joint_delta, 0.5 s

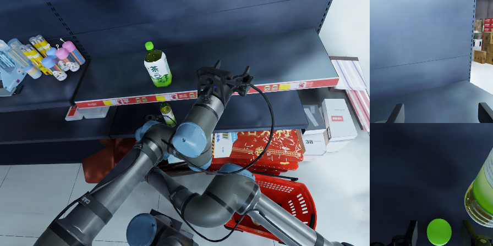R joints -16 -168 -31 -48 64 46, 509 565 -346, 55 23 -80, 38 -92 0, 56. L joints -96 -76 -121 9 92 0, 533 125 221, 99 -8 -12, -8 -100 0, 87. Camera 71 0 674, 42 35 -83, 38 -91 -19

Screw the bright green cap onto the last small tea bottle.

R500501502499499503444 L500500500500500500501
